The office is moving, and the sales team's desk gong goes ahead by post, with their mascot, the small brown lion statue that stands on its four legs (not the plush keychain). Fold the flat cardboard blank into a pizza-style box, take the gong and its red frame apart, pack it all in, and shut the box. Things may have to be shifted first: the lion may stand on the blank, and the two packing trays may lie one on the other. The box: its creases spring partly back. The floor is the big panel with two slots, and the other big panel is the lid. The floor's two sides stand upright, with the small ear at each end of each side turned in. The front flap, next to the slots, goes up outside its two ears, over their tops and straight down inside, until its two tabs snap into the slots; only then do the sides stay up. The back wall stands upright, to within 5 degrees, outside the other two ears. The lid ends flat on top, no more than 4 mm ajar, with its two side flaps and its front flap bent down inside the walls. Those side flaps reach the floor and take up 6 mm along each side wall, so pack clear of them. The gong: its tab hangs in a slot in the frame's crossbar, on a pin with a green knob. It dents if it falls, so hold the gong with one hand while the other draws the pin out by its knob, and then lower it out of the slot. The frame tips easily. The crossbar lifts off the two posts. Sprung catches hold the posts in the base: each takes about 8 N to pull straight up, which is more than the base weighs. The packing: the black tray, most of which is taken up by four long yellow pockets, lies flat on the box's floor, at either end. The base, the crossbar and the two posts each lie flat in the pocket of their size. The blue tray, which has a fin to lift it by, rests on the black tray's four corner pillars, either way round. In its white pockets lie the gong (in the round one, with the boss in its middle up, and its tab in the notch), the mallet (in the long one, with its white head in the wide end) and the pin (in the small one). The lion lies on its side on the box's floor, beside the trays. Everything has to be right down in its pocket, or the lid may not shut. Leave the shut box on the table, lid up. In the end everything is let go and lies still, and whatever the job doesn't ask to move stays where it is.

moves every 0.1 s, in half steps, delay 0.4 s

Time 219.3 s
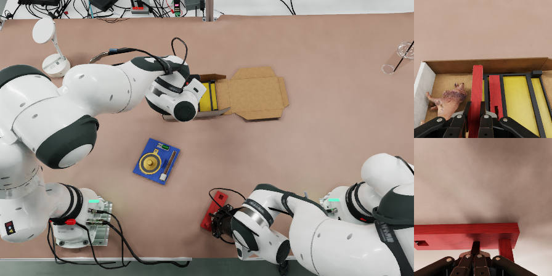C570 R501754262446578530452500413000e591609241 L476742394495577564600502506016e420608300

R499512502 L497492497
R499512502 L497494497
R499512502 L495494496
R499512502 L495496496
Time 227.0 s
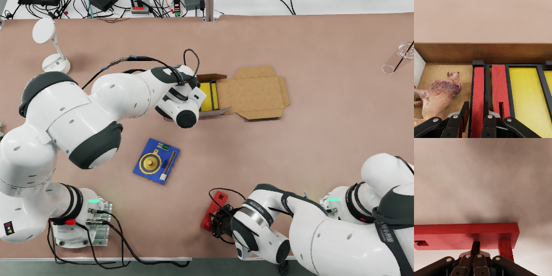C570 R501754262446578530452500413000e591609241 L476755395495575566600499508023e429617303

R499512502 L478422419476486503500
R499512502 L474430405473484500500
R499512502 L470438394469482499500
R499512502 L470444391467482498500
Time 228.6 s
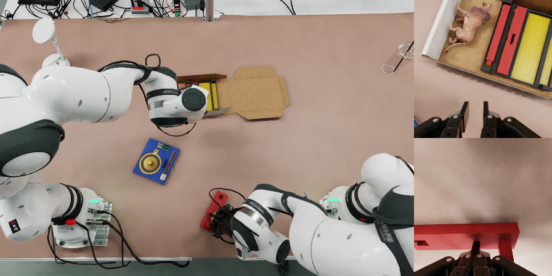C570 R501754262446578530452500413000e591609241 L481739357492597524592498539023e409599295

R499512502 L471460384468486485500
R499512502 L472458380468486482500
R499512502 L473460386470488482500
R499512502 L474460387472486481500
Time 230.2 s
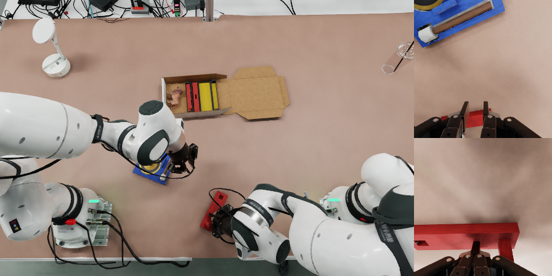C570 R501754262446578530452500413000e591609241 L482733300527592471569503572023e393589282

R499512502 L482462396485484468500
R499512502 L482462402485486468500
R499512502 L483460400486486467500
R499512502 L485460405488486465500
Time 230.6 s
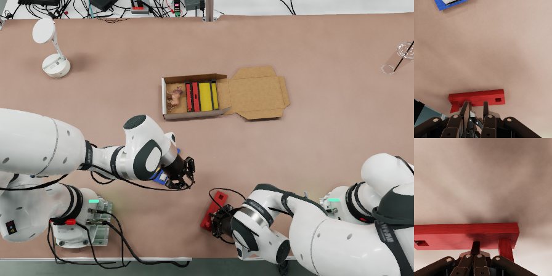C570 R501754262446578530452500413000e591609241 L483732286540585465561503579023e390588277

R499512502 L486460416491488468500
R499512502 L494470431494492473500
R499512502 L502478449497496479500
R499512502 L510484461497498482500
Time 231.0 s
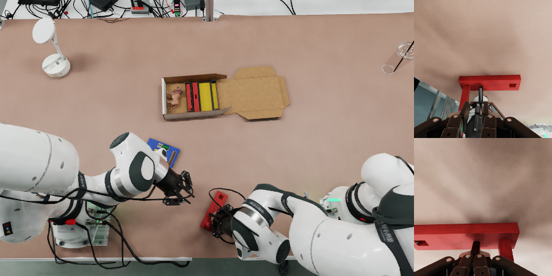C570 R501754262446578530452500413000e591609241 L483731272554576463553504584023e388588274

R499512502 L511488470499500486500
R499512502 L511496475501500487500
R499512502 L516500479501500490500
R499512502 L517500480502502491500
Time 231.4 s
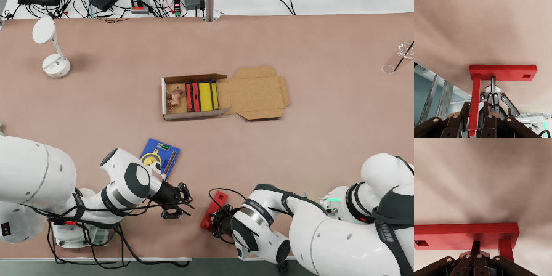C570 R501754262446578530452500413000e591609241 L484730263562569463549503587023e387588273

R499512502 L519500482502502491500
R499512502 L517500483502502491500
R499512502 L516500482502502491500
R499512502 L512496484502502491500
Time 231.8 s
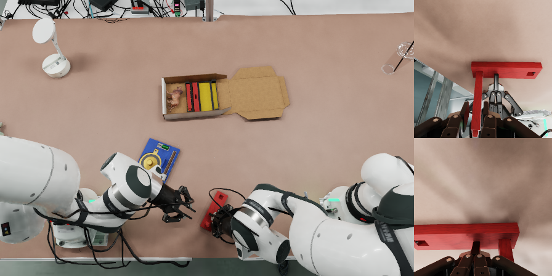C570 R501754262446578530452500413000e591609241 L485731260563568463548503588023e390588273

R499512502 L509492487504502490500
R499512502 L506486487504500490500
R499512502 L504482490504500490500
R499512502 L504480490504502490500
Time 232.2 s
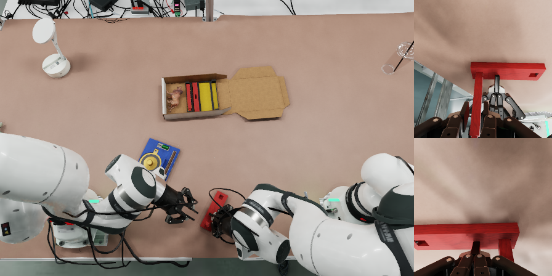C570 R501754262446578530452500413000e591609241 L487734259563568462548503587023e394589274

R499512502 L502480491504502490500
R499512502 L501482490502502491500
R499512502 L498482493502500494500
R499512502 L497484497
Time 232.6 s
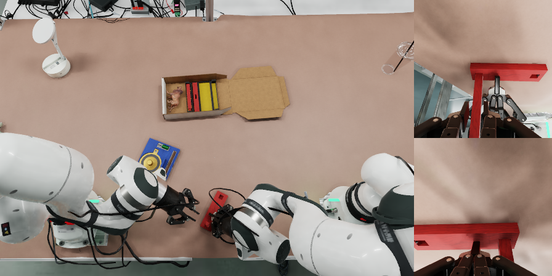C570 R501754262446578530452500413000e591609241 L488735259563568463548503588023e395590274

R499512502 L494486500
R499512502 L495490503
R499512502 L492494503
R499512502 L492498503
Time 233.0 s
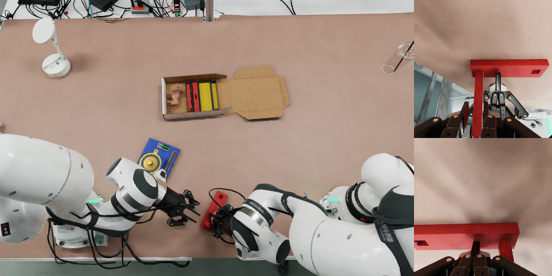C570 R501754262446578530452500413000e591609241 L489734257565566463549501587023e395590274

R499512502 L493502502
R499512502
R499512502
R499512502
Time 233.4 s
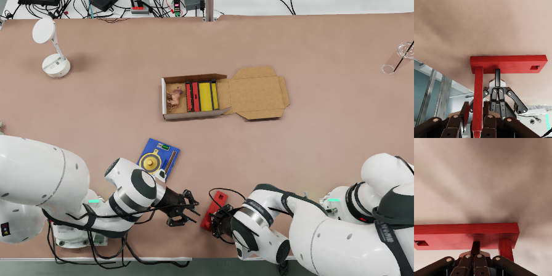C570 R501754262446578530452500413000e591609241 L488732257566566463549500587023e393589274

R499512502
R499512502
R499512502
R499512502
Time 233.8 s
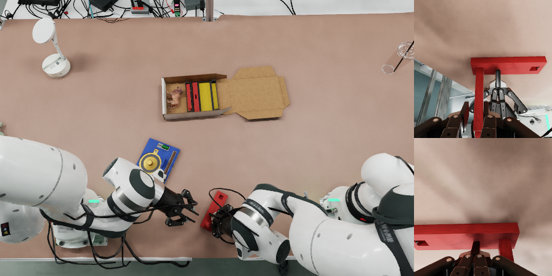C570 R501754262446578530452500413000e591609241 L488732258566566463549500587023e392589273

R499512502
R499512502
R499512502
R499512502 L514512493499498502517
R499512502 L526520488499496502517
R499512502 L533526484499496502516
R499512502 L536536483
R499512502 L533542486
R499512502 L530544489
R499512502 L524536494
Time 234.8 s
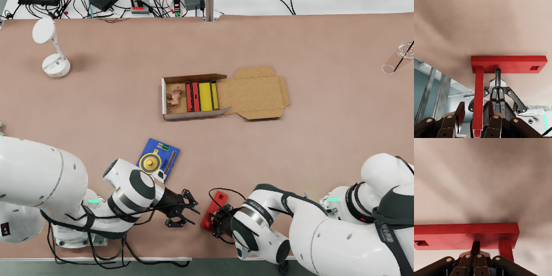C570 R501754262446578530452500413000e591609241 L489732257567565464547500588038e393589273

R499512502 L521534494
R499512502 L520530496
R499512502 L518528495
R499512502 L518528495
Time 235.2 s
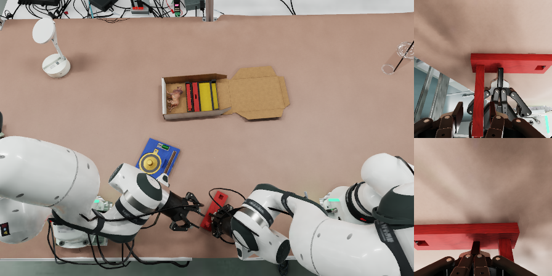C570 R501754262446578530452500413000e591609241 L493735254567565464546501589040e399591274

R499512502 L520528496
R499512502 L520528496
R499512502 L517526499
R499512502 L511524502
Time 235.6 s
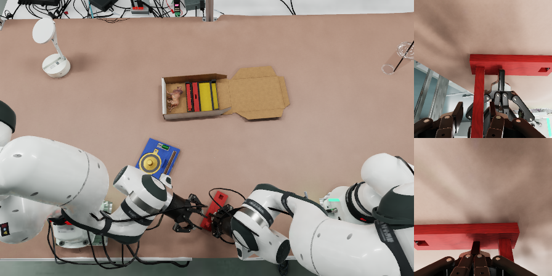C570 R501754262446578530452500413000e591609241 L495737253567565464546502589040e403592275

R499512502 L507520504
R499512502 L506518505
R499512502 L506516505
R499512502 L506514505
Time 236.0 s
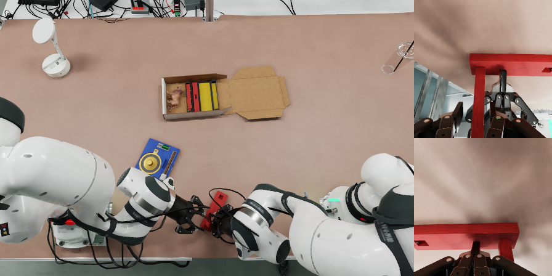C570 R501754262446578530452500413000e591609241 L496738252567565464546502589040e405593276

R499512502 L506514505
R499512502 L505512504
R499512502 L502508504
R499512502 L500504503
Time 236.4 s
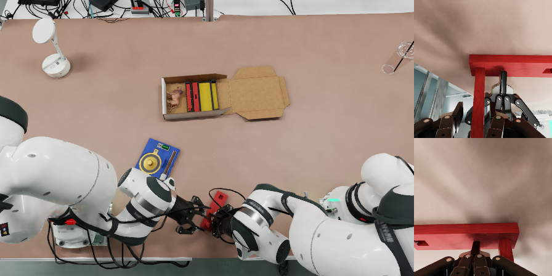C570 R501754262446578530452500413000e591609241 L497739252567565464547501588040e406594276

R499512502
R499512502 L500496500
R499512502 L500494500
R499512502 L500494500
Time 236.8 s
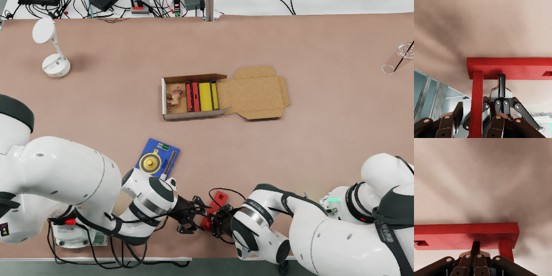C570 R501754262446578530452500413000e591609241 L497741252566566464547501588040e408595276

R499512502 L499494502
R499512502 L499494502
R499512502 L499494502
R499512502 L499494502
R499512502 L499494502
R499514502 L499494502501500498460
R499516502 L499494502501500498460
R499518502 L497494500501500498461
R499520502 L497496500501500498476
R500522500 L497496500500500500485
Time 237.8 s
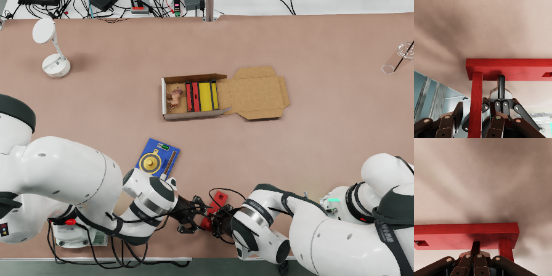C570 R501754262446578530452500412000e591609241 L498741252566566464547501588040e409595276

R500522500 L497496500500500500485
R502524501 L497492500500500500485
R502524501 L497486500
R502524501 L497482500
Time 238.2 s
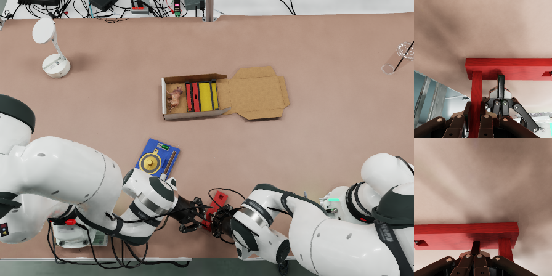C570 R500754262445578530452500412000e590609241 L498741252566566465547500588016e409595276

R503526500 L500476500
R504526501 L500476500
R506526500 L503476500
R508526499 L506478500
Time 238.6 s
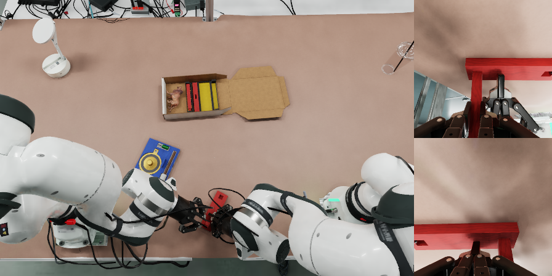C570 R500754262445578530452499412000e590609241 L497741252566567465547500588016e408595276

R508526499 L507478498
R510526498 L507478498
R510526498 L508478499
R510526498 L507480498
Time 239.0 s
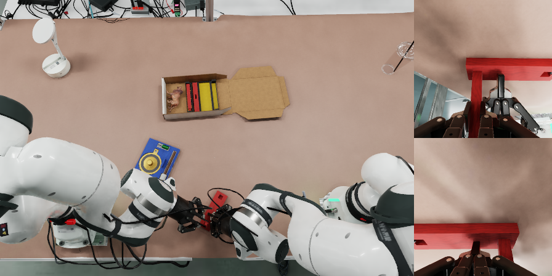C570 R499754262445578530452499413000e590610241 L496741253565567465547499588016e408594276

R510526498 L508482497
R510526498 L508486497
R510526498 L507494498
R510526498 L500508497
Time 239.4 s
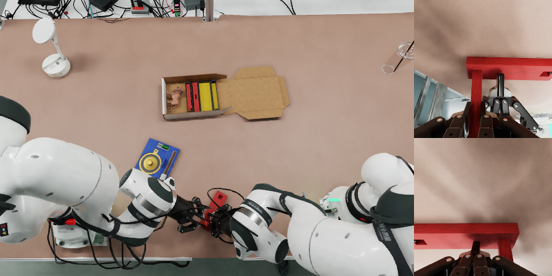C570 R499754262445578530452499413000e590610241 L496740253566567466546500589016e407594275

R510526498 L495522496
R510526498 L494528495
R510526498 L494528495
R508512499501502498515 L494516495
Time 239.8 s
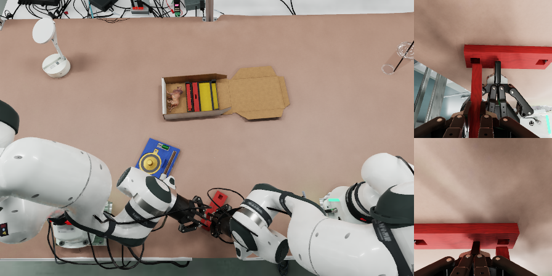C570 R499754262445578530452499412000e590610241 L498735253568565466546499589016e403592275

R506498500501502498515 L493502496
R504484498501502498515 L483482507
R503472500 L474462517
R503472503 L458444530
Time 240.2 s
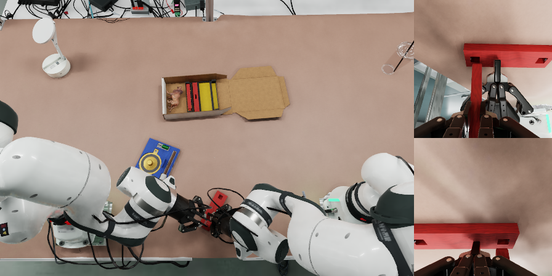C570 R499754262445578530452499412000e590610241 L498735253567565465547499589016e403592275

R504476501 L443426541
R508484499 L447430560507502504490
R510488498 L457442574512506511490
R511488499 L475458592517510517490
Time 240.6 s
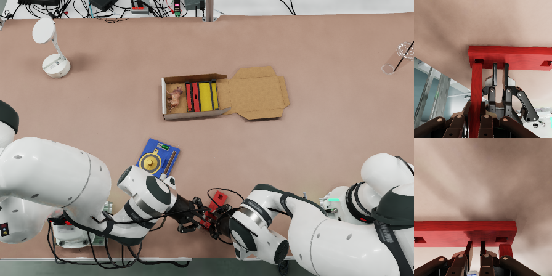C570 R498753262445578530451500413015e590609241 L497735252566566463548502588016e402592275

R511488499 L493474605520512520490
R511490499 L504486605520512520490
R518486497 L510494607520512520490
R524480494500498500500 L516494607520512520490
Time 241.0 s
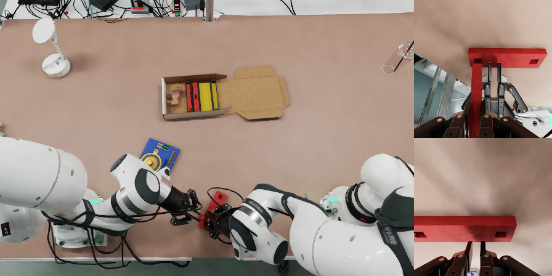C570 R498752262445578531451500413015e591609240 L491728259561569461552502585016e392589273

R527474494 L520494605520512520490
R527468494 L524496606520514520490
R527466497499498502500 L525500605520516520490
R528466498499496502500 L527504603517516520490
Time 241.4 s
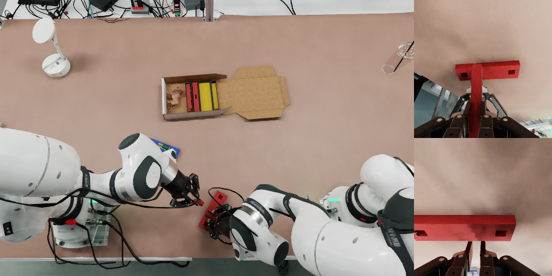C570 R498751262445578531451501413015e592609239 L490727273548580463560501580016e388588274

R530468511499508502500 L528506604517516520490
R531472519500518503500 L531506607520516520490
R532474528500526503500 L533506606520516520490
R533478532502530504500 L534504607521518518490
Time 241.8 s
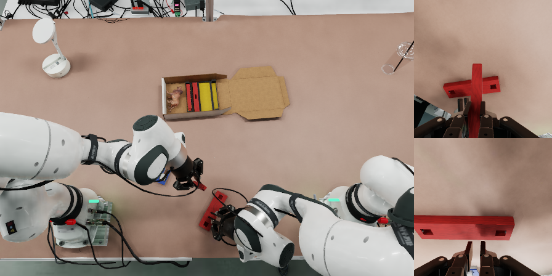C570 R502749261445578530453501412015e595606240 L490725287534589469567500574016e389588277

R535482536503534503500 L535504605520518517490
R535484539502534501500 L534504604520518517490
R537484540502536501500 L533504606522518517490
R537484543502536501500 L533504608522518517490
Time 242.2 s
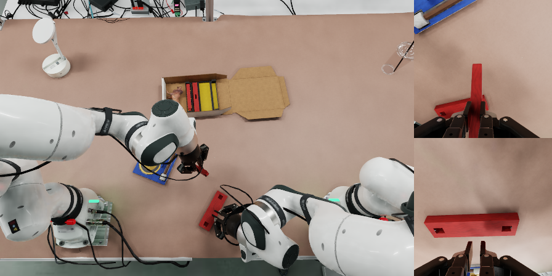C570 R505746263448579534445500416015e599603242 L492726302521595477574500567016e393590281

R537484543502536501500 L534504607522518517490
R537484540502536501500 L534502607524518515490
R538484539500536500500 L534504610524518515490
R537484537500534500500 L533504606525518514490
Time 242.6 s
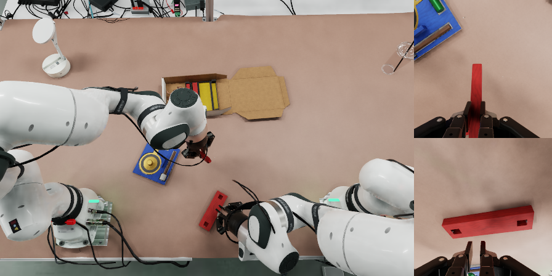C570 R509745268455578543431500428015e602601243 L493726316509599488580500560016e399592286

R536484534500534500500 L533504606527520515490
R536484534500536500500 L533504606528520514490
R536484534501536498500 L534504604528520514490
R536484534501536498500 L535506603528520514490
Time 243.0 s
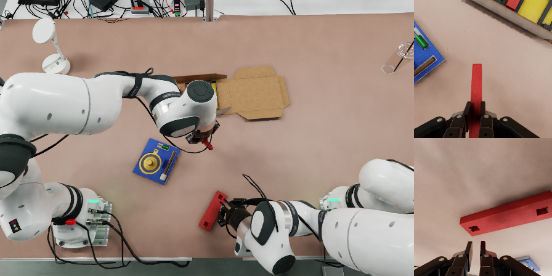C570 R513744274463578551419500442015e603600245 L495726331500600500586500551016e404595290

R535486533501536498500 L534510604529520512490
R536486532501534498500 L535514603529520512490
R536486532500534500500 L534518604529520512490
R535486533500536500500 L534520604529520509490
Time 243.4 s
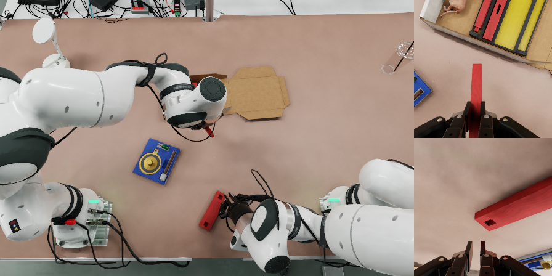C570 R518742280473578557409500458015e604598247 L497726346494599515591500542016e410598293

R532486533500536500500 L537520604530520508490
R532486539500540500500 L538522605532522506490
R530484542500540500500 L538524605532522506490
R522482538499536502500 L537524591527520505490
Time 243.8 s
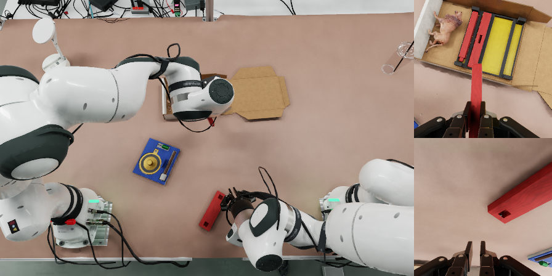C570 R522741285484578561403500475015e605598248 L499727361489595529594501533016e415602296

R520480538496538502500 L537530588527520502490
R517480536493536502500 L537532583527518502490
R515480534493534502500 L535530576524518503490
R507480525494524500500 L530522553517512502490
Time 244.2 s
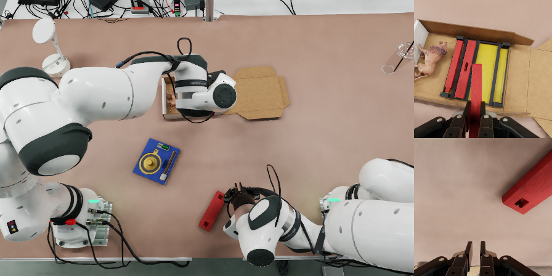C570 R528741290496578562400501493015e605597249 L500730375488589544597501524016e420607298

R510480525493524502500 L531518546516512500490
R511482523493524502500 L530514542514510499490
R511482523493524502500 L528510541514510499490
R511482523492522501500 L527510536513510501490
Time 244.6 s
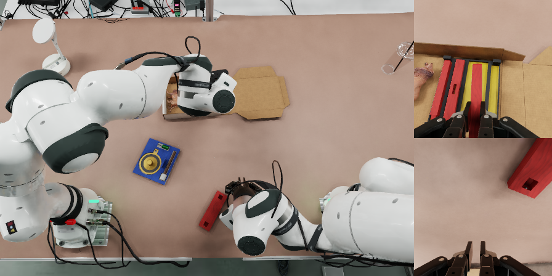C570 R532740295506580560401500510015e604597252 L502735386490583555599501516016e425612300

R508484518494518500500 L526510531511510499490
R510484516494516500500 L526508528511508499490
R508484515494516500500 L524508527510508498490
R510484516493518499500 L524508527508508499490
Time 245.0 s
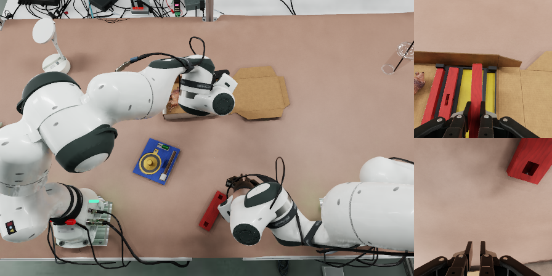C570 R534740298511582556402499521015e604596255 L503737391492580559599501513016e428616301

R511484518493518499500 L524508527508508499490
R508486515494514500500 L523504523508508499490
R504486511497510500500 L523502520508506499490
R500486506498506499500 L522500514507506498490
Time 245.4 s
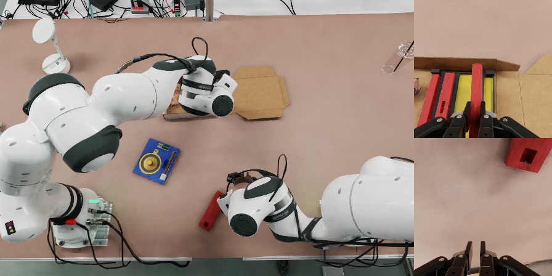C570 R535739300515584552404499529015e605595257 L504739394493578562599501511016e430618302

R502488501 L522498511506506500490
R500488503 L522496508504506498490
R500488503 L521496510504504498490
R499490502 L516498509
